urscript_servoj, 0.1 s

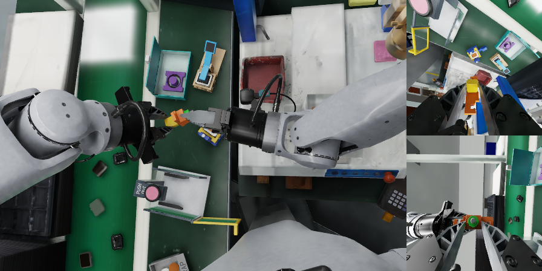R joints -22 -48 -43 -115 156 -28 45, 300 72 236, 49 87 0, 0 0 -100, 28. L joints -56 -59 80 -128 96 -5 20, 303 106 244, 5 -41 -91, 99 11 0, 23. Camera 136 -40 829, 20 15 -97, -31 -93 -21
servoj([-0.3841, -0.8315, -0.7426, -2.0125, 2.7235, -0.4907, 0.7845]) # right
rq_move(169) # right
servoj([-0.9699, -1.0290, 1.3938, -2.2298, 1.6669, -0.0917, 0.3478]) # left
rq_move(183) # left

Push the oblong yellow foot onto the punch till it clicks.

servoj([-0.3836, -0.8326, -0.7425, -2.0143, 2.7212, -0.4892, 0.7849]) # right
rq_move(255) # right
servoj([-1.0051, -1.0264, 1.4029, -2.2359, 1.6625, -0.0956, 0.3732]) # left
rq_move(149) # left
